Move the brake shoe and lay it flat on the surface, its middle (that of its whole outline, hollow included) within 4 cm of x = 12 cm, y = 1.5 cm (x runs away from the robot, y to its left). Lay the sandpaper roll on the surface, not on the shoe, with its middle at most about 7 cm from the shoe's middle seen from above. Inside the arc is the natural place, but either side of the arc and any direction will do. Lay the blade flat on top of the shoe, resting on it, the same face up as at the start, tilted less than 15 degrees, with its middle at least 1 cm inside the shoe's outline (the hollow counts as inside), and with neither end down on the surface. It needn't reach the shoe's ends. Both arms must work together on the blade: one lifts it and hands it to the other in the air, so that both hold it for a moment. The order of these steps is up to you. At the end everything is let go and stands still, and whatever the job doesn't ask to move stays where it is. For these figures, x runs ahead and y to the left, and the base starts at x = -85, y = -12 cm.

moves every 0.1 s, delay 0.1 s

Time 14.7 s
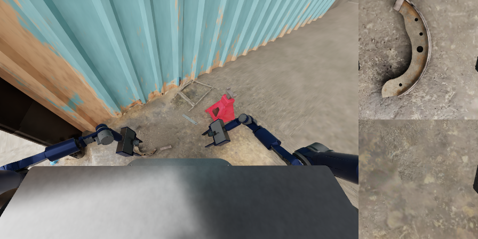C558 R544709335447584494488500599086e609618277 L431706320531595501505500400086e360613267 E500558

R500518500e499517501 L500517500e500518500
R500512500e500511501 L500511500e500511500
R499505500e500506500 L500506500e500506501
R499502500e500504500 L500503500e500503501
R500503500e501504500 L500503500e499504501
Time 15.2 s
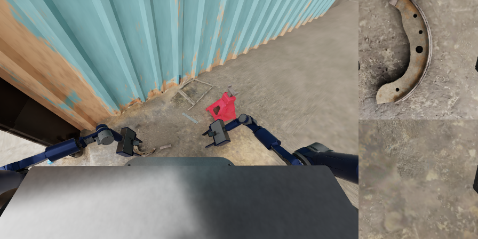C558 R544710335447585493488500599086e609619277 L431706319531595501505499400086e360614267 E500558

R501503501e502505501 L500503500e499505501
R500503500e503506500 L500503500e498505501
R500504500e501505500 L500504500e499504501
R500502500e500503500 L499503500e500503500
R500502500e501504500 L500502500e499504500
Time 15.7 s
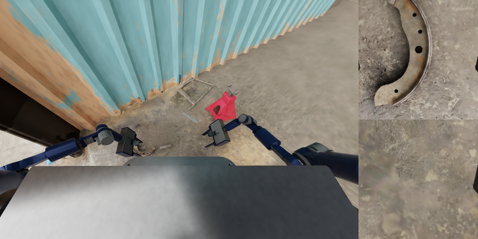C558 R544710335447585493488500599086e609619277 L431706319531595501505499400086e360614267 E500558

R500503500e501505500 L500502500e499504501
R500503500e502505500 L500503500e499505501
R499503500e503506501 L500503500e498506501
R500503500e501505501 L500503500e499504501
R500502500e500504500 L500503500e499503500
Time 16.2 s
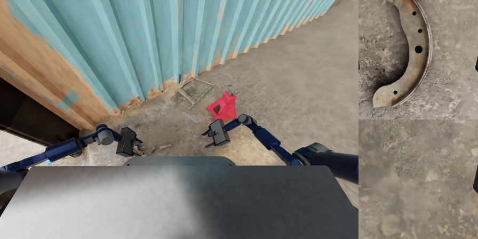C558 R543709335447584493488500599086e609619277 L431706319531595501505499400086e360614267 E500558

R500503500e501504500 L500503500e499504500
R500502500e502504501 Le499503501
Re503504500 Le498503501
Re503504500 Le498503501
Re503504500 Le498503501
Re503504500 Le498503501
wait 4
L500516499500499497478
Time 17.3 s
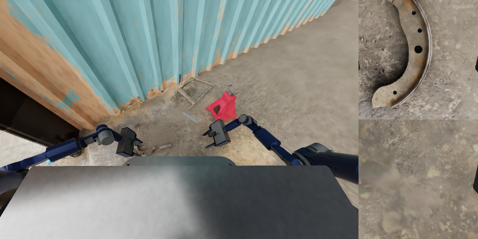C558 R545710335447585493488501599086e609619277 L431707319531595501505499400086e361615266 E500558

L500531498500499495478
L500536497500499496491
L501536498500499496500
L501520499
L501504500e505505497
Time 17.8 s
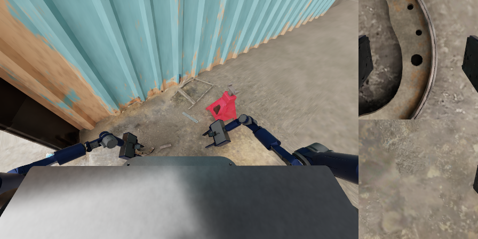C558 R545710335447585493488501599086e609619277 L431723318537593501506499400066e364618264 E500558

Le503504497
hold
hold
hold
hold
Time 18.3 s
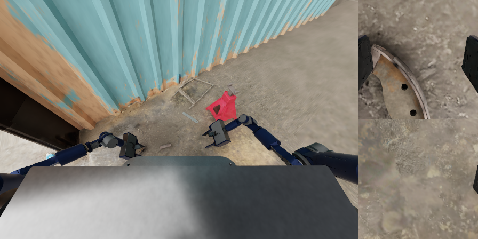C558 R545710335447585493488501599086e609619277 L431722319538592502507500400066e365619263 E500558

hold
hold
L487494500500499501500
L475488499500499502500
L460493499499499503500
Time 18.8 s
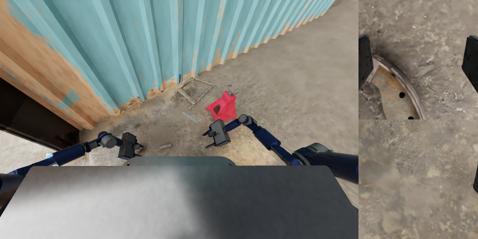C558 R545710335447585493488501599086e609619277 L428720319537593502507500400066e363618263 E500558

L452500498499499503500
L459507499500498502500
L466513498500498502500
L483508499
L496502499
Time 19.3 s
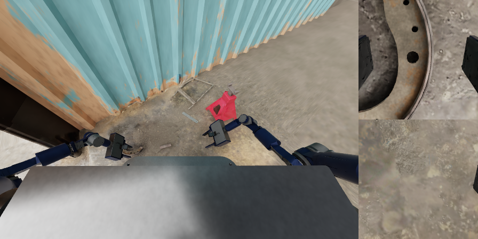C558 R545710335447585493488501599086e609619277 L407722318533594502509499400066e355613261 E500558

hold
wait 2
L500509502
L501518504
L502518503
L501515501
